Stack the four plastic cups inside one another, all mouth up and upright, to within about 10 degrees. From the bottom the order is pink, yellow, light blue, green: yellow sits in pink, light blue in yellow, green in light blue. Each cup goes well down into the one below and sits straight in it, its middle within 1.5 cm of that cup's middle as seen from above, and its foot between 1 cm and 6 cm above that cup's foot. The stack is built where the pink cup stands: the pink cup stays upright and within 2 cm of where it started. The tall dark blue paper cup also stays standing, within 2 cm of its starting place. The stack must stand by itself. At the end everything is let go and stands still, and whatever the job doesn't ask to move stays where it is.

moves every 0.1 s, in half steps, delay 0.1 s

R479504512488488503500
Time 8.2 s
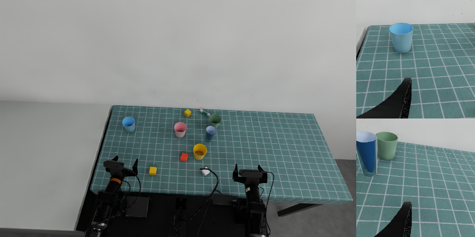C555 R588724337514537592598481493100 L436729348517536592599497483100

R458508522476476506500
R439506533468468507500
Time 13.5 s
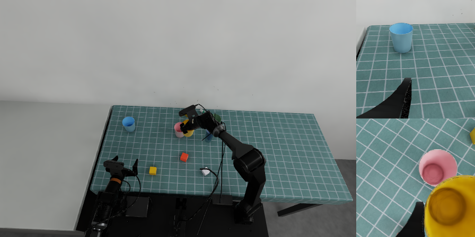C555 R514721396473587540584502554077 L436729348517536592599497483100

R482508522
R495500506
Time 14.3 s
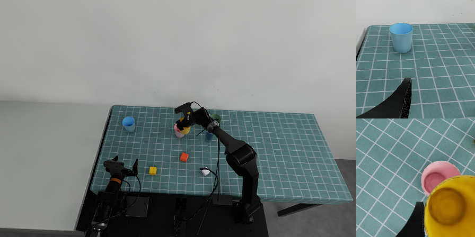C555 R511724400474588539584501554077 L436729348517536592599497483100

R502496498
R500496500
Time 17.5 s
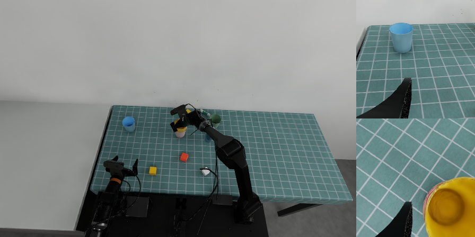C555 R505740409473588538583501555099 L436729348517536592599497483100

hold
hold
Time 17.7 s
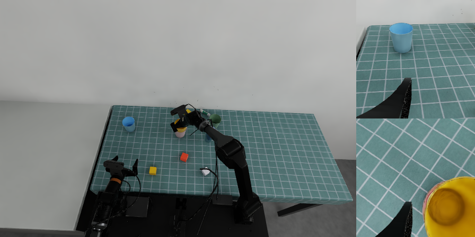C555 R505741409473588538583501555099 L436729348517536592599497483100

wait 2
R506472496 L494502529488494503500
R509448489 L487506559476490504500
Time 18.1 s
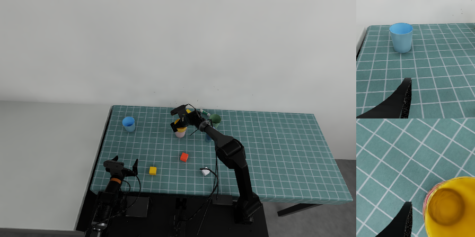C555 R505741409473588538583501555099 L436729349517538591599497483100

R538430469504504502500 L478500600464484507500
R560416453506506503500 L475492631460482507500
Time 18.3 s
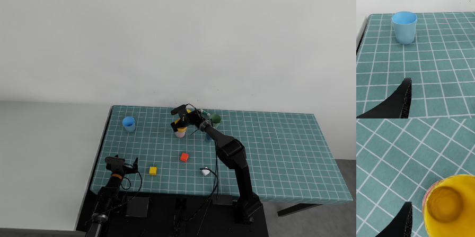C555 R506738408473589538583501555099 L435732353513548587599497487100

R593424434510512505500 L471494653458484505500
R610436427513514507500 L467502661456486506500
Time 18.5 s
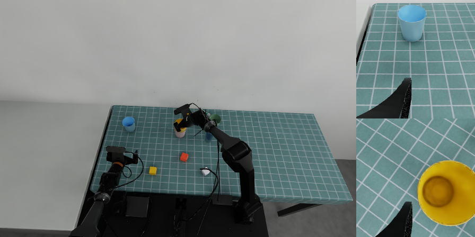C555 R512731403473588540584501554099 L433731364508559580600498492100

R622450420515518509500 L465508663458488505500
R624456419517520509500 L465516659458492503500
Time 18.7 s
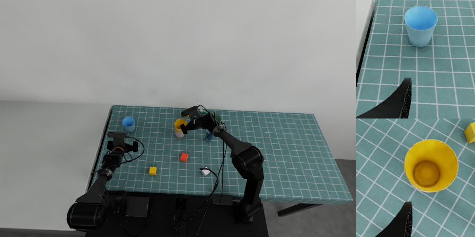C555 R522727397474586543586501551099 L430731377504569573600498496100

R624462419519522508500 L466520645464494503500
R624466417519524508500 L469518635470494502500
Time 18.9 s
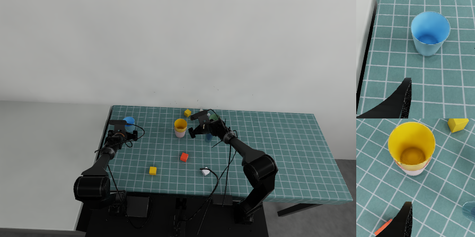C555 R532724390474584548589501546099 L428732391501577564600500499100

R626472417519528508500 L477514604480496500500
R628476417521530508500 L482512578488496499500
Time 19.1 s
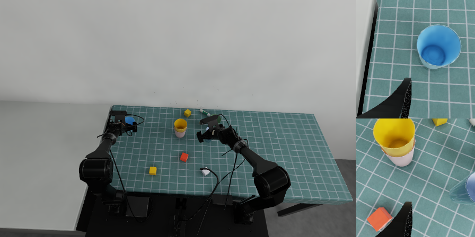C555 R543721382476581554592501539099 L425734402500581558600500500100

R628480417521534506500 L487508541494498500500
R628482417520536504500 L494506519
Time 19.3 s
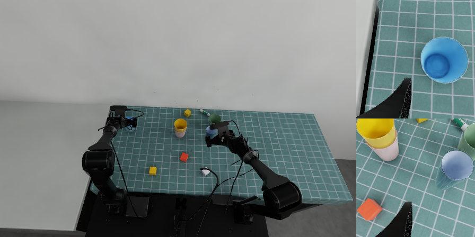C555 R553720375480577560595501531099 L424734408499583556600500501100

R628486417518542502500 L497504506
R629488415518544500500 L498502504
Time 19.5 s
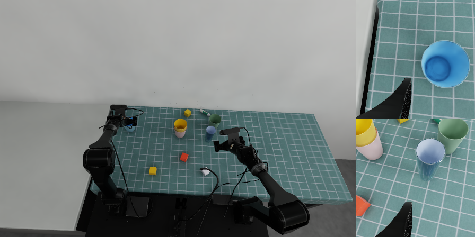C555 R564719368485574566598501520099 L424735409499583555600500501100

R620492420514546501500 L498502504
R610494425512546499500 L498502504
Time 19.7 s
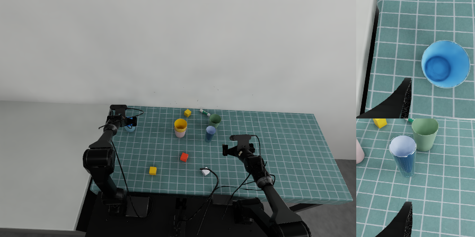C555 R575717361495570572600501507099 L424735409499583555600500501100

R583500439506538500500
R562502451504530500500
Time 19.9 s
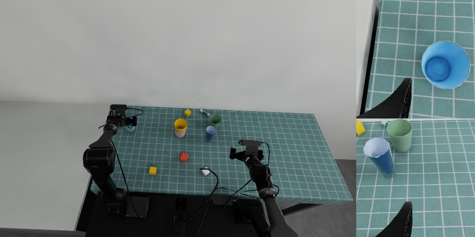C555 R584717355505567574600500494099 L424735409499584555600500501100

R532504469502518500500
R513504483500508500500
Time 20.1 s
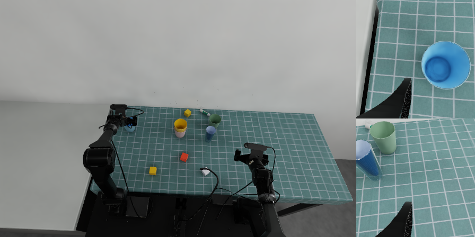C555 R589716352511565575599500485099 L424735410499584555600500501100

R503502492
R501504494
